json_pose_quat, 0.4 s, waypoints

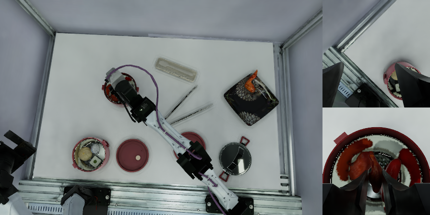R 466 201 79, 56 61 -56, 74 -67 0, 25. L 170 488 256, 44 46 -77, 72 -69 0, 90. Camera 197 -1 1009, 21 1 -98, 6 -100 0
{"right": {"position": [0.466, 0.201, 0.079], "rotation": [0.190, -0.808, -0.358, -0.428], "gripper": 0.025}, "left": {"position": [0.170, 0.488, 0.256], "rotation": [0.131, -0.865, -0.372, -0.311], "gripper": 0.090}}

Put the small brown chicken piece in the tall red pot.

{"right": {"position": [0.472, 0.204, 0.090], "rotation": [0.194, -0.801, -0.351, -0.445], "gripper": 0.000}, "left": {"rotation": [0.132, -0.865, -0.371, -0.310]}}
